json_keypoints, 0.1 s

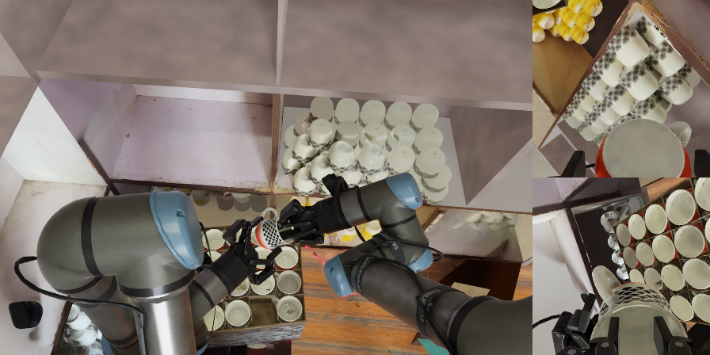R 445 -1 168, -4 82 -57, -30 -56 -77, 31. L 448 16 151, 73 -66 -18, 59 48 64, 88. Camera 79 26 1027, 51 0 -86, 0 -100 0
{"right": {"points": [449.7, -99.8, 236.9, 452.7, 12.8, 188.3, 437.1, -15.8, 148.4]}, "left": {"points": [360.9, 96.0, 172.4, 480.1, 42.2, 185.9, 416.1, -9.5, 116.6]}}

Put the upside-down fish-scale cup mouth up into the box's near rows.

{"right": {"points": [448.1, -107.9, 242.4, 454.6, 12.2, 203.5, 430.7, -32.9, 142.1]}, "left": {"points": [350.9, 107.1, 175.3, 469.9, 53.1, 189.0, 406.6, 2.1, 119.2]}}
